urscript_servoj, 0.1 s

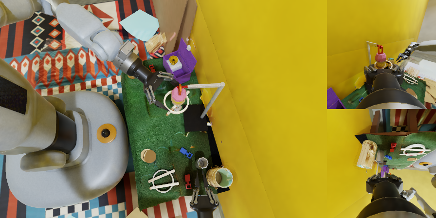R joints -22 43 -15 46 -140 -22 83, 556 -262 135, 20 91 -36, -98 16 -14, 17. L joints 35 -39 22 -119 -57 21 -8, 514 -9 248, 66 -69 -31, -72 -69 0, 88. Camera 422 -247 848, 7 34 -94, 98 -19 0
servoj([-0.3798, 0.7442, -0.2683, 0.8020, -2.4355, -0.3882, 1.4480]) # right
rq_move(212) # right
servoj([0.6062, -0.6763, 0.3775, -2.0746, -0.9936, 0.3752, -0.1418]) # left
rq_move(35) # left

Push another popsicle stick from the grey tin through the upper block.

servoj([-0.3769, 0.7486, -0.2785, 0.8048, -2.4396, -0.3858, 1.4434]) # right
rq_move(61) # left
